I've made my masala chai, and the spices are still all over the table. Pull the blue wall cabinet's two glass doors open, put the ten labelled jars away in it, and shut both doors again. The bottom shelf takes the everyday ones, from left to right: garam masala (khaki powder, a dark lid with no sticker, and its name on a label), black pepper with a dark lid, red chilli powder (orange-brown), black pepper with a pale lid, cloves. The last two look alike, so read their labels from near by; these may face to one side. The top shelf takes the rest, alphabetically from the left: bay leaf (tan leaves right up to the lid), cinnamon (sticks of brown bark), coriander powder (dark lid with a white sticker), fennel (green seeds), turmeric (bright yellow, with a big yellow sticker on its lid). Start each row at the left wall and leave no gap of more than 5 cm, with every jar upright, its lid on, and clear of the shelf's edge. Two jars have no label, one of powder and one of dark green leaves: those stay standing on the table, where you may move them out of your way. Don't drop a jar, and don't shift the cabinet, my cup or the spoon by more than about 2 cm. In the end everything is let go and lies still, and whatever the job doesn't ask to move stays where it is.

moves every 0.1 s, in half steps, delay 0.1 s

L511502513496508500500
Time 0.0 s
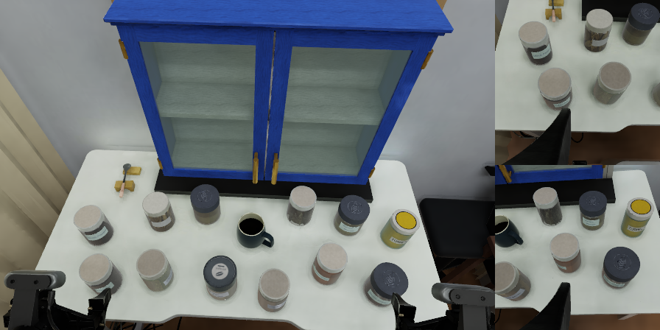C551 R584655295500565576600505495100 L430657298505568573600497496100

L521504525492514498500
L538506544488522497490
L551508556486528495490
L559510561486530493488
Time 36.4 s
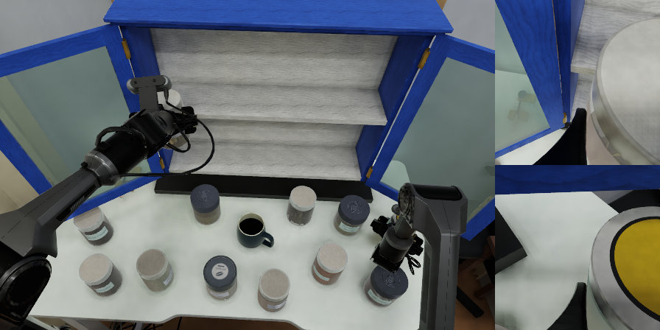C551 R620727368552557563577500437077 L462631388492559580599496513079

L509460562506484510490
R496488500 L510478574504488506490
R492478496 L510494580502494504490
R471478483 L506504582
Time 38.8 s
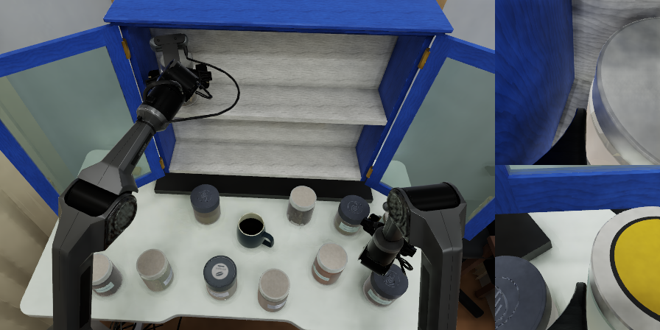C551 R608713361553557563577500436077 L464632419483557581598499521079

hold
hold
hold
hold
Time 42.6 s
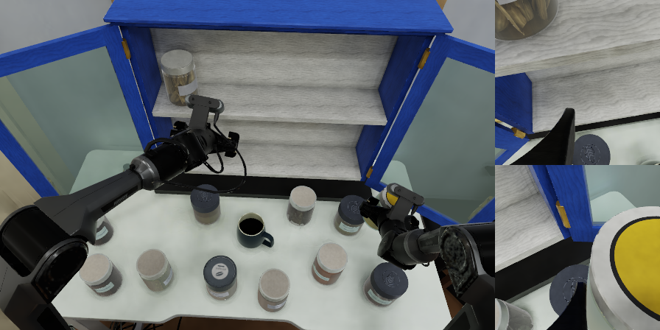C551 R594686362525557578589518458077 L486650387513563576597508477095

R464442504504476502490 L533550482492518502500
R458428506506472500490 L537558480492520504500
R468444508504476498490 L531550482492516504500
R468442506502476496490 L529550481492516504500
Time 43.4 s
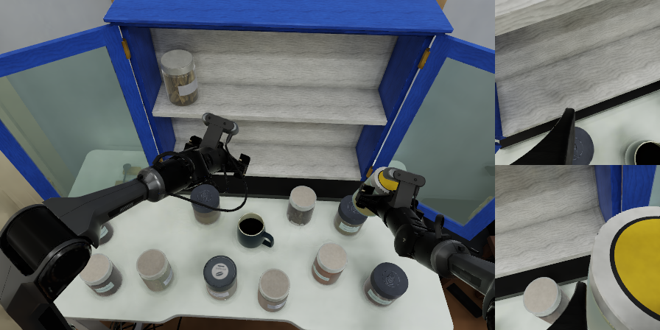C551 R582666362503554584597519484077 L494661382525566570591509459095

R464450508483474489490 L538564464490526502500
R453450524477472483490 L546576454490530500500
R446452539475474477490 L548578450490532500500
R454446548481488473490 L544572450492528500505
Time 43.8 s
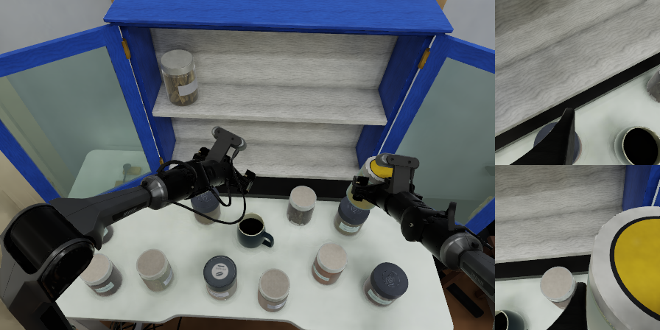C551 R575659364493562578599513498077 L499669375535569563584507446095

R463444554487498471490 L538564452492526500505
R478448549493504474490 L532554460494520500500
R486440545499510484490 L526550463496520500500
R490432543502514490490 L524550461494518498500
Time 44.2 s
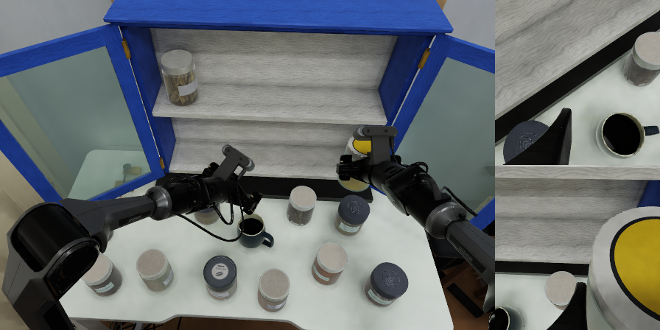C551 R569650372500566575600500500077 L504676368544570557576505435099

R494424542506518492490 L524550459494520498500
R500442532504516494490 L519540469496514500500
R502442534506518496490 L516540465496514500500
R504438538508522498490 L516542459496516500500
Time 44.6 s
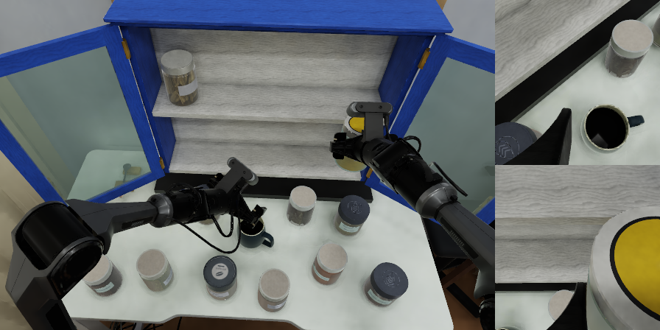C551 R566639377506563577600498493077 L507681363550570551570502429099

R502428544510524498490 L518548453496518498500
R507430558512524499490 L519552443498520496500
R513440569510522500490 L519554435498522496500
R517464553506516498490 L514542453498516498500
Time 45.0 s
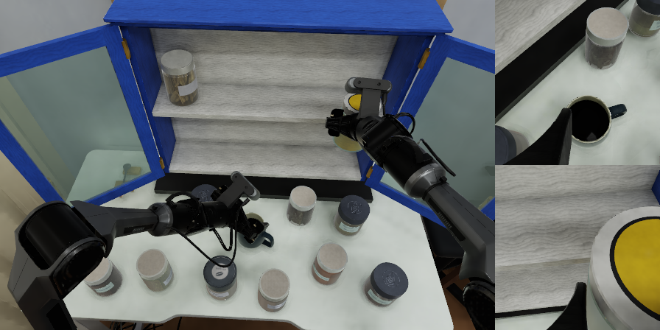C551 R565629385513559580599501483077 L510687354557569544561501421099

R521484557504512496490 L512540449498516496500
R527494567502510496490 L509542439498520494500
R534498580502508496490 L506546424500524492500
R538502584502508496490 L504548420500524492500
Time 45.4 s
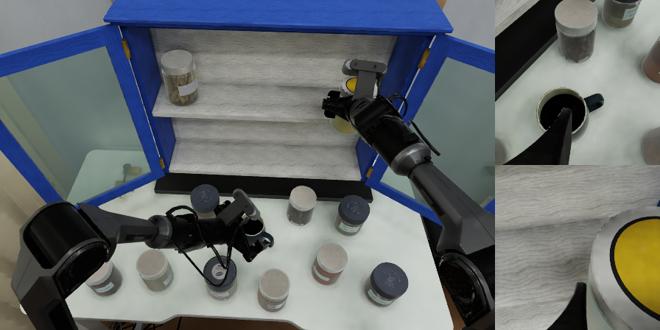C551 R565628395515557580598501480077 L511692344564567537551498414099

R534506576500506496490 L500542418502524492500
R529504569 L494536418504522490500
R527502557 L490530424504518490500
R524500543 L489526434506514492500
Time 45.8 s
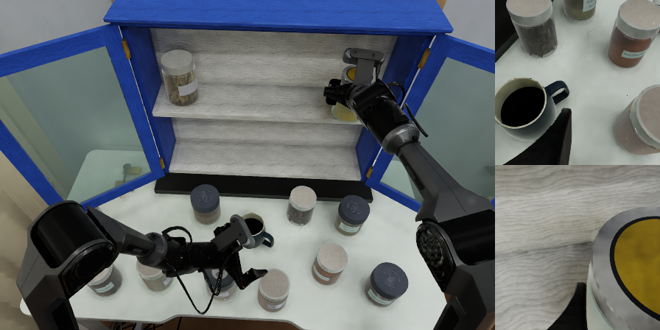C551 R568631407516558580598501480077 L510697330573562528539497408099

R524500533 L489522448504510494500
R521498521 L493516470504506498500
R521500517 L491516476502504498500
R521502515 L491516476502504500500
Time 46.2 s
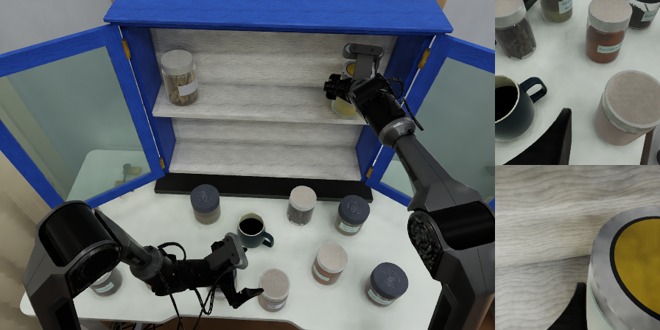C551 R569631411516557581598501480077 L509697323577558526533498406099

R521502515 L489518477502504500500
R521502513 L491516478
R519504513 L491516482502502502500
R519504511 L491516484
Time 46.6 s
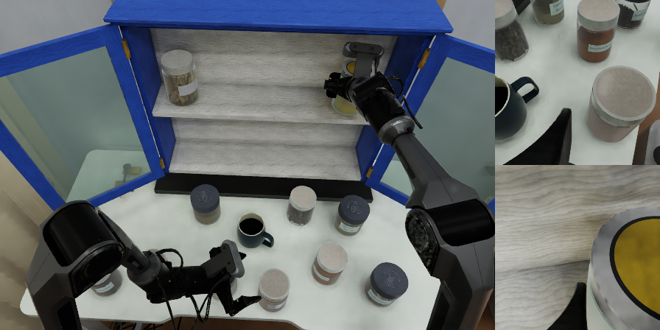C551 R569631412516557581598501480077 L508698319579557524530498405099

R519506511 L491516484502502502500
R521506511 L491516484
R520506509 L494516490
R518506507 L494514496
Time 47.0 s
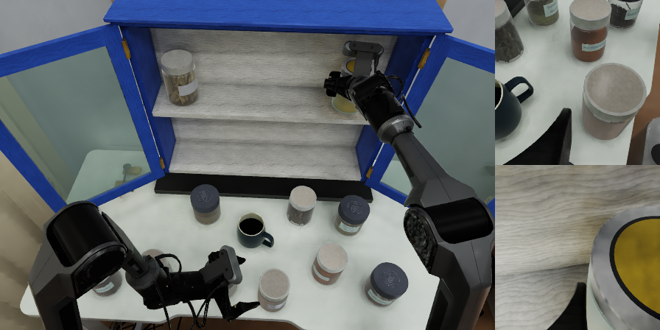C551 R569631413516556581598501480077 L508698317580556523528499404099

R518506505 L494514500
R518506505 L494514500
R518506503 L494514500
R514506501 L494514500
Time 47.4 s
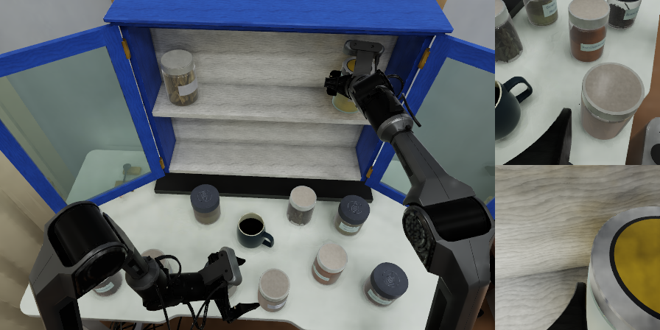C551 R570631414516556581598501479077 L507699317579556523529499404099

R510506500 L496512500
R508506498 L498508500
R506506498
R506506498
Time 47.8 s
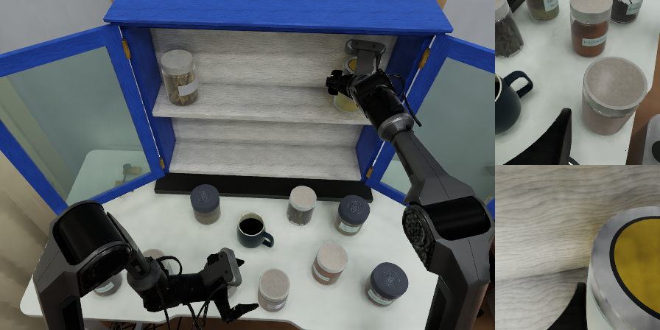C551 R570631414517557581598501479077 L507700317578557524529500404099

R506504498
R504504498
R504504498
R504504500
R502504500
R502504500
hold
R502504498
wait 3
R500502500500500500524 L510514504
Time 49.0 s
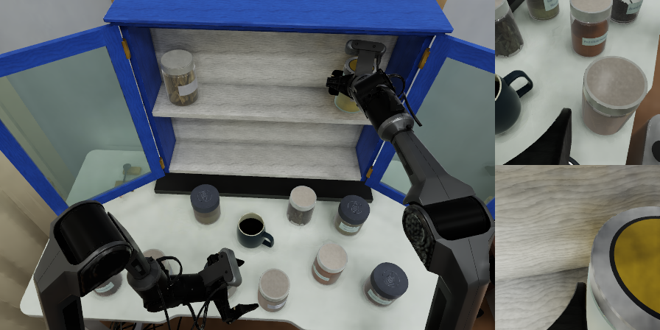C551 R571631414518557581598500479077 L507700316578557524529500404099

R500502500500500500524 L522528507498502498500
R500502500502500500519 L537542514
R488498501 L547544520
R476494491504494502500 L551546522
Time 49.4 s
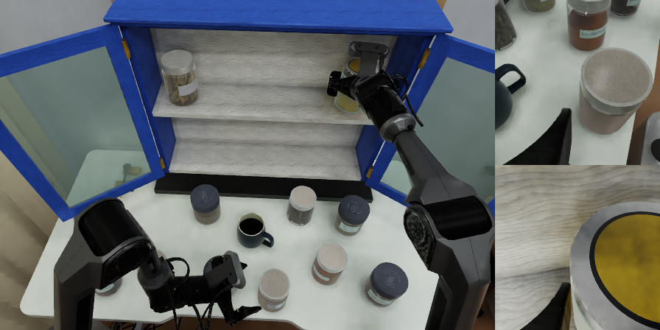C551 R574633414520558579597499476099 L510707317578558522528498404099

R469488481504494502500 L551548522506500496500
R473486473504494502500 L551548522506500496500
R472482469506496502500 L551548522
R474480465506496502500 L549546522
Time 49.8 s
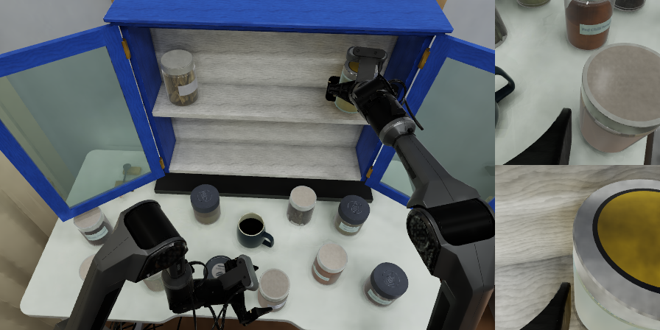C551 R572634410520559578597498477099 L518717319578558522528499404099

R474480463506496502500 L547544520
R474478455506496504500 L539544516
R473478447506496504500 L529546511
R471476439506496504500 L521524511498496500493
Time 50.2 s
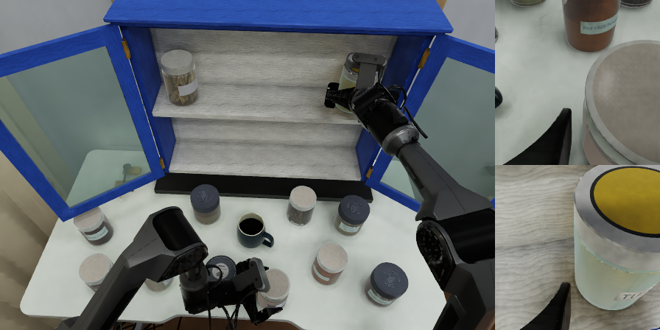C551 R571633403520559578597498477099 L523724321579557523527501404099

R469474435506494502500 L514508509498496498493
R475474437506496502500 L508500508498498498460
R481476439 L506498506498498500461
R486482461 L506498506498498500475
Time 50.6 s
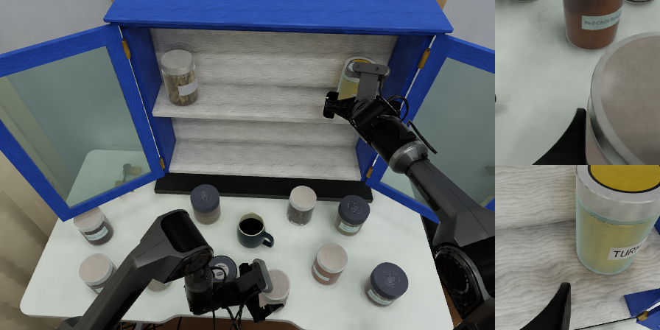C551 R568630392519557580597499478099 L525726322579557523528500404080

R491488478 L506498506498500500475
R492492492 L504498504498500500489
R492494494 L502498502500500500489
R492494496 L500498504500498500489
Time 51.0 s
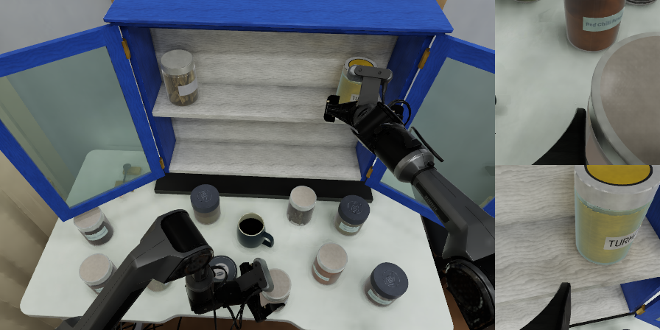C551 R568629390519557580597500478099 L525726322579557523528500404080

R492494496
R494494496
R496496496 L500490502
L500482500
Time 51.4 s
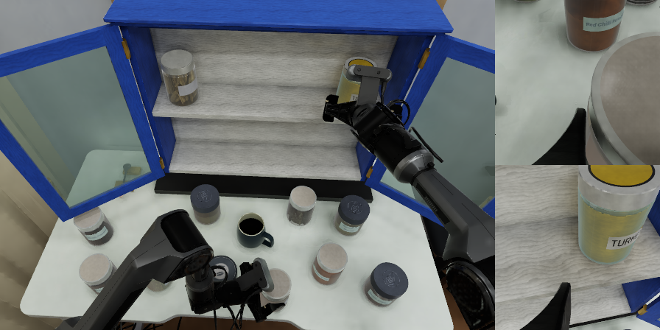C551 R567628389518556581598500478099 L525726322579557523529500404080

L500466500
L502452500
L502434498
L502430496
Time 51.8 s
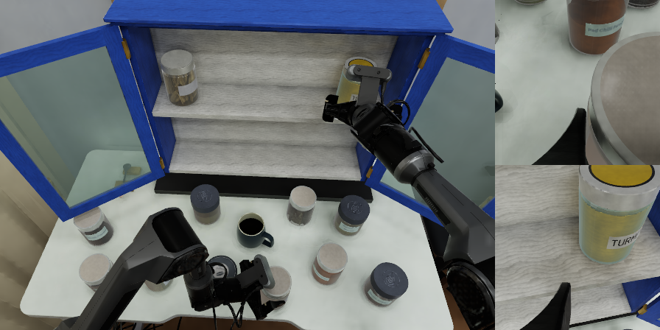C551 R566628389518556581598500478099 L525721323578558524529500404080

L500442496
L500450494
L500456494
L502458494
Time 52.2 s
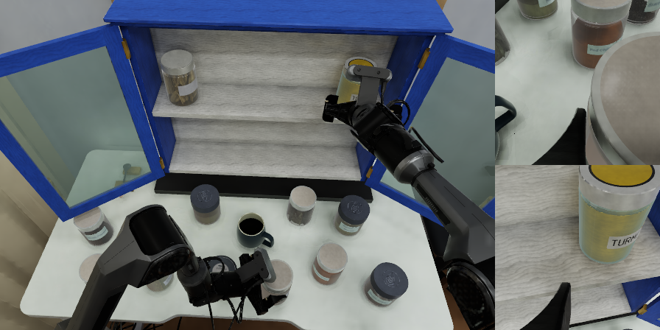C551 R566628389518556581598500478099 L525713323578558525531499405080

L502464492
L502468492
L502470492502504496490
L502472492502504496490
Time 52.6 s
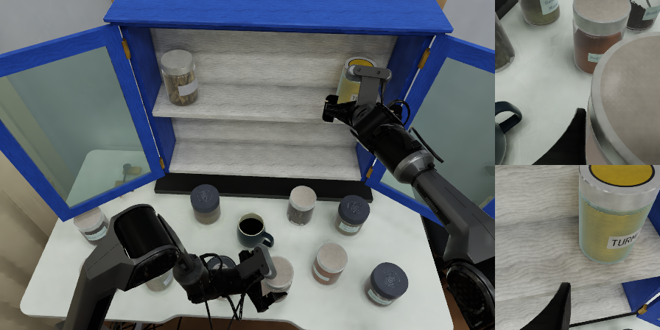C551 R566628389518556581598500478099 L525709324577558525531499405080

L502472492502504496490
L502474492
L502478492
L502484494
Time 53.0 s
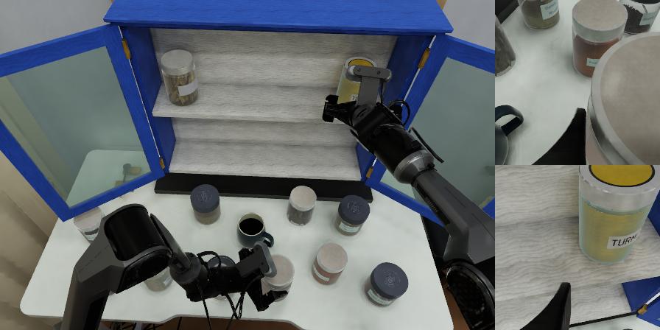C551 R566628389518556581598500478099 L525706323578558525531499405080

L504488492502504498490
L504488494504504498490
L504488494504504496490
L504486494504504496490
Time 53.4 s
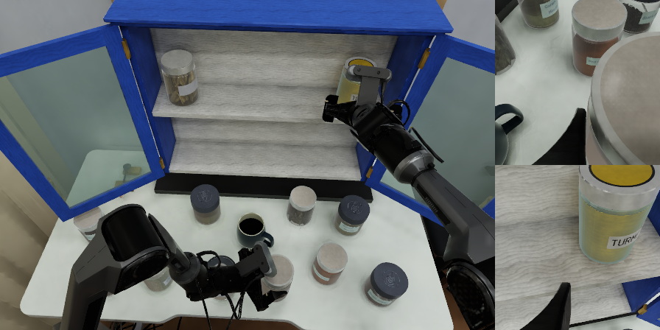C551 R566628389518556581598500478099 L525706323577559524531499405080

L504488496504504496490
L504490496504504496490
L504494498
L502496500
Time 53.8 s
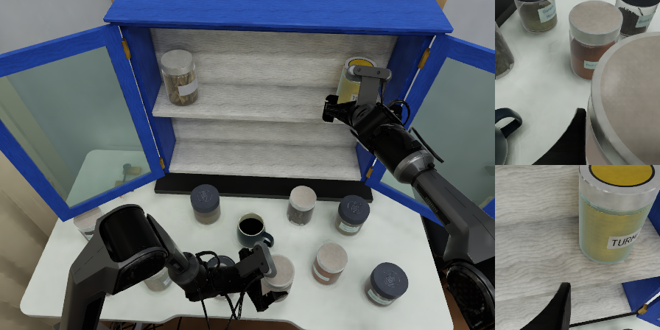C551 R566628389518556581598500478099 L525705323579557524529499404080

hold
hold
hold
R502500500 L505490520498496502490
L510478540496490502490
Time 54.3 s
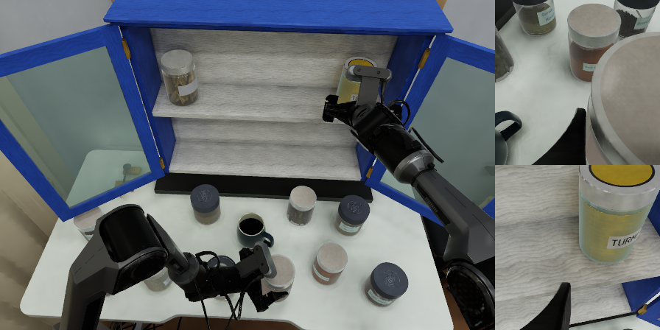C551 R566628389518556581598500478099 L525705322579557523529500404080

L517468561496486504490
L520462575494482504490
L518458579494480506490
L514458579494480508490
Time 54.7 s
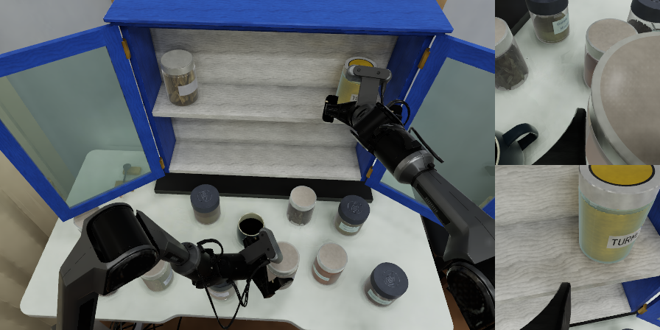C551 R566628389518556581598500478099 L528700330577558527534499406080

L510454580494478508490
L506452580496478508490
L501464558496482506490
L495462558498482504490
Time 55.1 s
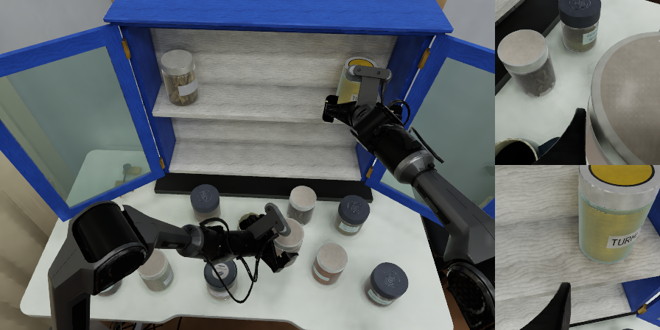C551 R566628389518556581598500478099 L530692343571562534544500410080

L491454563498480504490
L489446571498476504490
R492504498498496498500 L484436573500474504490
R484510493498490496500 L477434571500472504490
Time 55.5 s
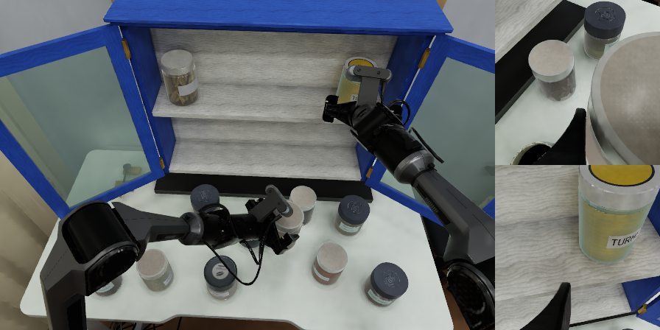C551 R566628389518556581598500478099 L529685352566563541552502415080

R478516491496486496500 L475432571498472504490
R478514493498488498500 L480452551498478502490
R468516492498482496500 L478450549498478502490
R459522488498478496500 L474446551500474502490
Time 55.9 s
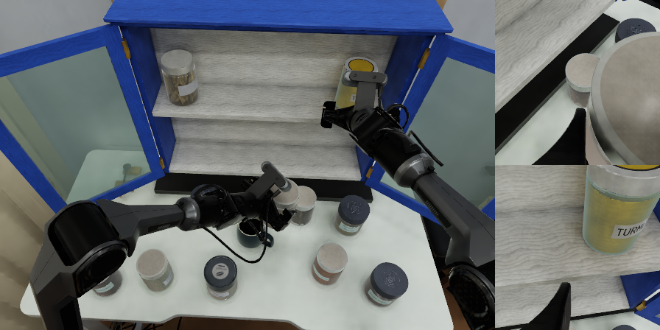C551 R565631387515558580599496484099 L526676360560564548561503421080

R451528484498474494500 L469434562500470500490
R461520490500480496500 L474446551502476500490
R461520490500478496500 L470444547502476500490
R459520488500476496500 L464440550502474500490
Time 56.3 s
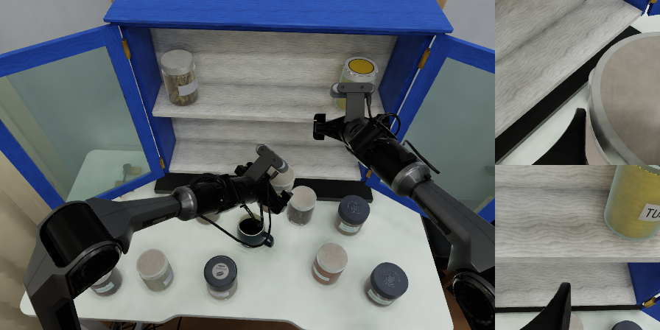C551 R560635385509559580600492495099 L523668367553564555570504428080

R453526484498472494500 L457428554502470500490
R461518490500480496500 L466442544502476498490
R461520488500480496500 L462442540502476498490
R457524486500478496500 L456440540500472498490
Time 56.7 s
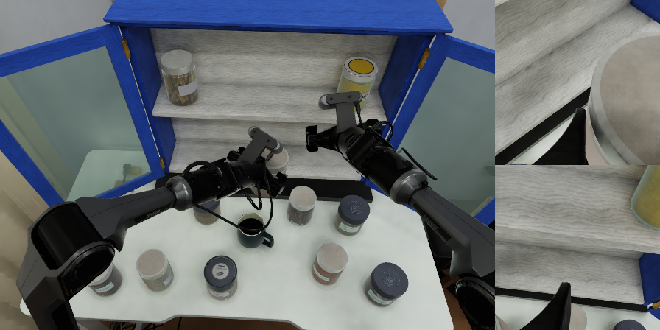C551 R554639382502560580599489506099 L519660374546563562577505437080

R453528484500472494500 L448428545502468498490
R463518490502478496500 L460442534502476498490
R463520488502478498500 L456440532502474496490
R459524486502478498500 L449438530502472496490
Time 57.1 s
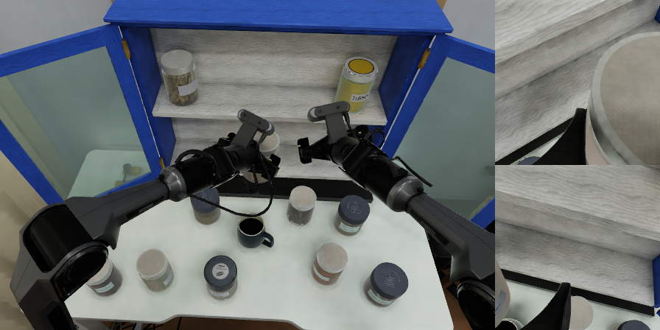C551 R550644380495561579597485518099 L513651378539562568584505446080

R455530482502474496500 L440426533502468496490
R453534482502472496500 L433420531504466496490
R455536482504470496500 L429418529504466494490
R455534482504470496500 L429422525502466494490
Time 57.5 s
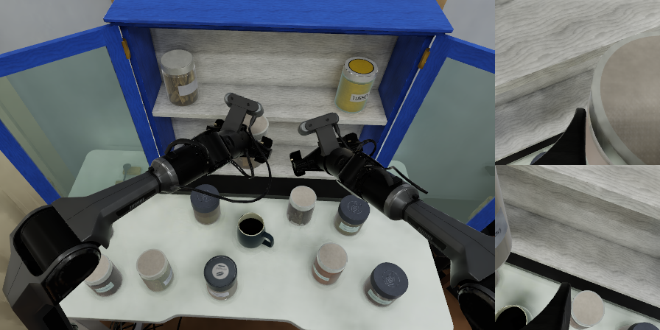C551 R544650376485561578594483531099 L505641383529560574591505460080

R453540480504468496500 L429426529502464492490
R451544478504468496500 L432426533504464492490
R459540482504472498500 L441440529504470494490
R457550480502470498500 L450452542502474494490
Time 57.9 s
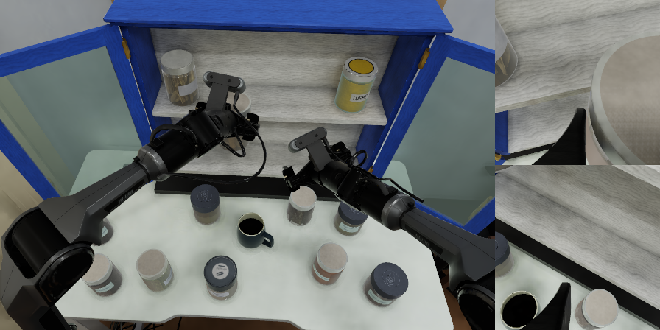C551 R538656373475560576587479545099 L496630387519558579597502475080

R453562476500468500500 L457462558502476496490
R449572472498464500500 L472480575500482496490
R448574468498462502500 L482504581498488498490
R448572466500460502500 L492518580496494500490
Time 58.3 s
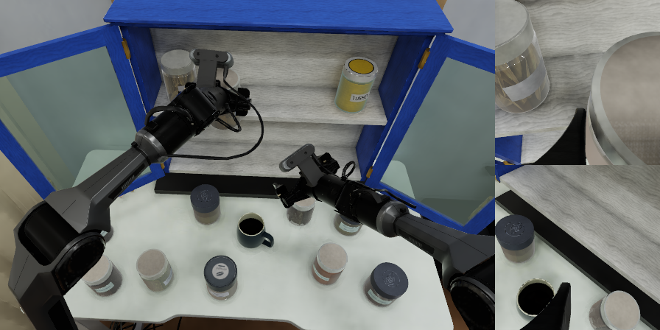C551 R531665368461561569576478561099 L492624398514555583599499484080

R450570464500460506500 L496522576494496500490
R452568464498460508500 L497520568496496500490
R456566462498460508500 L497518560
R456566458498458508500 L497518552
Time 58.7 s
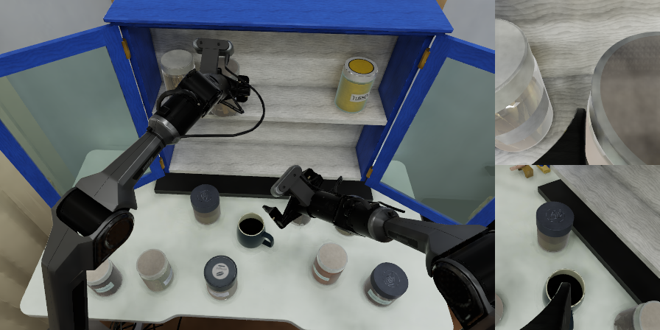C551 R523676362445560558561481577099 L492627410513555582599500485080

R456566456498458510500 L494518546
R458564454497456512500 L494518540
R460564452497456514500 L496518536
R463560446497458514500 L495514522
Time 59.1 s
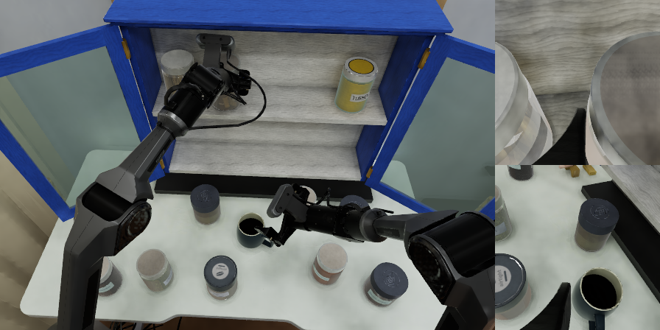C551 R516686354430557542542485590099 L492629417513555582599500485080

R465558442495460514500 L494510510
R469554437493464514500 L494506502
R473552433491468514500 L494506502
R479546433491472512500 L494506502
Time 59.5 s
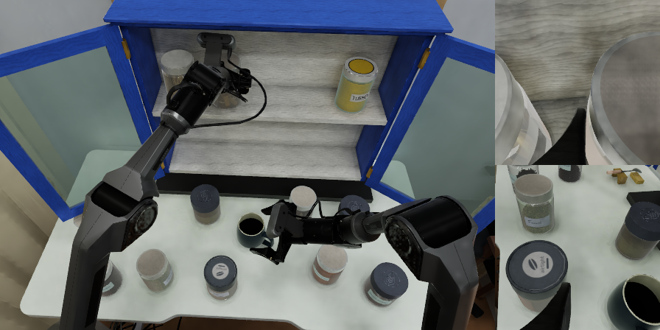C551 R511695344419553525523490597099 L493630418513555582599500485080

R483538441490478510500 L494506502
R483532449490482508500 L494506502
R488522465492488506500 L494506500
R490518468492490506500 L496506500
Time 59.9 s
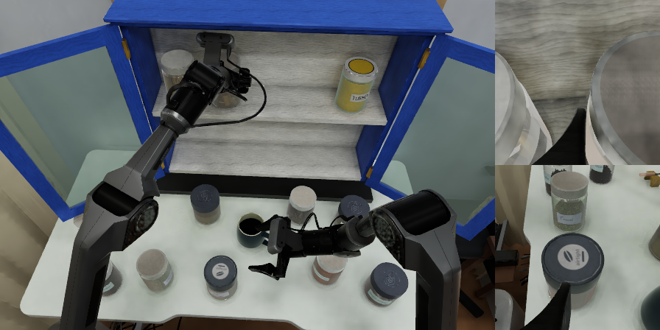C551 R509699337415551515514495599099 L492630418513556582599499485080

R490518468494490506500 L498506500
R490518468494490504500 L498506500
R493518470494492504500 L500504500
R493516474494492504500 L500504500
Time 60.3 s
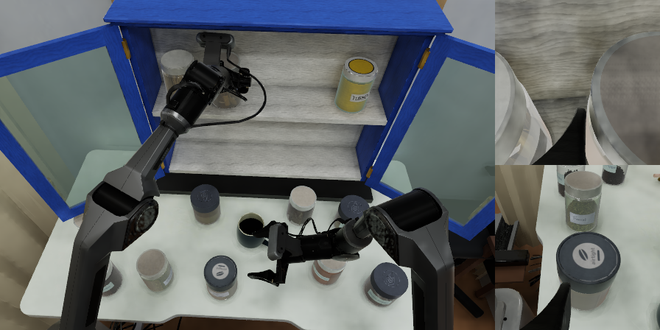C551 R508701334414549510510497599099 L492630418513556582599499485080

R493514474494494504500 L500504500
R493514474494494504500 L500504500
R493514474494494504500 L500504500
R495512482494496504500
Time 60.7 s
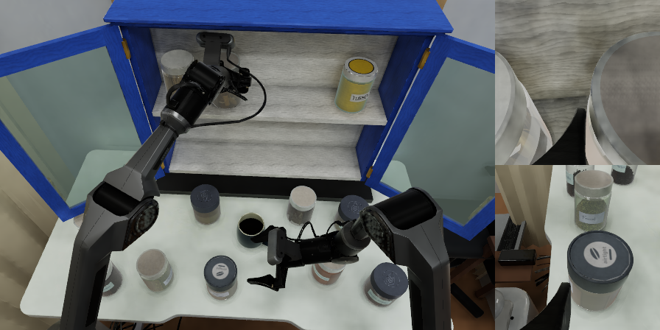C551 R507703331413549507507498600099 L492630418512556582599499486080

R497508486496496502500
R498506490
R498506490
R498506492
